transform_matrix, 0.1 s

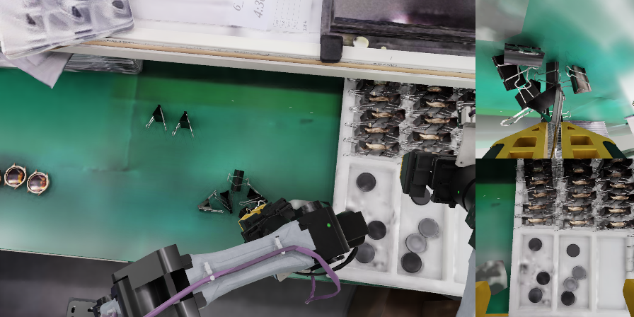R 277 -277 312, 51 -1 -86, 1 -100 2, 93. L 208 -2 111, 35 45 -82, -65 75 14, 5. Camera 57 10 1046, 27 3 -96, 10 -100 0
right matrix: 0.862 0.005 0.507 0.277 0.013 -1.000 -0.011 -0.277 0.507 0.016 -0.862 0.312; gripper: 0.093
left matrix: -0.674 -0.653 0.346 0.208 -0.489 0.745 0.454 -0.002 -0.554 0.137 -0.821 0.111; gripper: 0.005

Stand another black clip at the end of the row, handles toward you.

right matrix: 0.862 0.006 0.507 0.277 0.013 -1.000 -0.011 -0.277 0.507 0.016 -0.862 0.312
left matrix: -0.399 -0.823 0.405 0.235 -0.747 0.548 0.377 0.007 -0.532 -0.152 -0.833 0.121; gripper: 0.000
